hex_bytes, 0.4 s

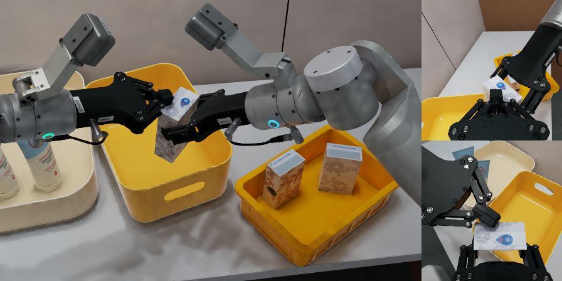R -40 510 536, -73 56 40, 47 0 88, 54. L -57 467 536, 84 26 48, 43 21 -88, 0. Camera 760, 0 72 70, 100 -1 0

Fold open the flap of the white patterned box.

7F78048008057FA803CF6843815808800800800FFF
